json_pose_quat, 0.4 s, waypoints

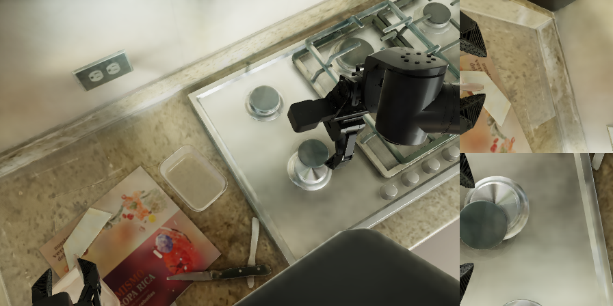R 324 -316 53, 3 14 -99, 98 -21 0, 90. L 347 271 106, 84 3 -54, -12 -97 -23, 49. Camera 149 19 814, 32 -19 -93, -50 -87 0
{"right": {"position": [0.324, -0.316, 0.053], "rotation": [0.044, -0.777, -0.626, -0.054], "gripper": 0.090}, "left": {"position": [0.347, 0.271, 0.106], "rotation": [0.075, -0.871, 0.109, -0.474], "gripper": 0.049}}

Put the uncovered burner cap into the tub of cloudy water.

{"right": {"position": [0.324, -0.313, 0.014], "rotation": [0.045, -0.776, -0.627, -0.054]}, "left": {"position": [0.347, 0.271, 0.105], "gripper": 0.050}}
